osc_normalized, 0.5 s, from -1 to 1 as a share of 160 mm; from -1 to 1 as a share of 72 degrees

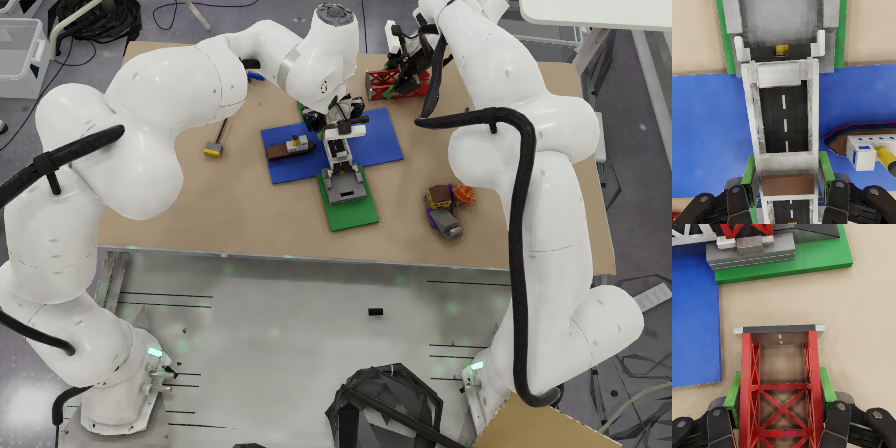R 685 -139 23, -11 64 -76, 98 18 0, 57. L 509 -14 53, -1 0 -100, -29 96 0, 49. Camera -224 -27 1051, 44 0 -90, 4 -100 2

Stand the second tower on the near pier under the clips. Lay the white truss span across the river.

[0.000, 0.000, 0.000, 0.000, 0.000, 0.000, 0.60, -0.001, 0.006, -0.024, -0.003, -0.002, -0.006, 0.77]
